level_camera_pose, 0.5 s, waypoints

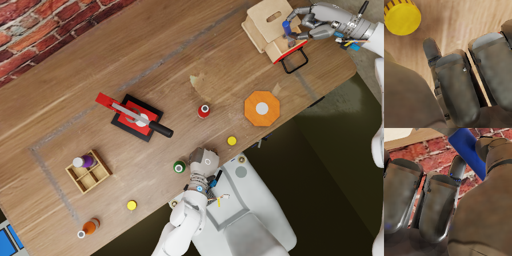R 314 772 366, -73 65 -22, 29 0 -96, 15, tips -62 -150 229, -60 -174 231, -33 -144 134, -12 -146 130, 7 -153 122. L 61 942 -54, -16 99 2, 12 0 99, 53, tips -60 133 220, -61 198 221, -24 149 122, -4 151 119, 16 156 110. Camera 979, 1 100 7, 100 -1 0
R579693342427565478529500404015t500500500i500500500m500500500r500500500l500500500 L515735237484599502512500599053t500500500i500500500m500500500r500500500l500500500

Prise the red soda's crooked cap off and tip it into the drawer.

R575694340448584484529500404000 L515735237484599502512500599052
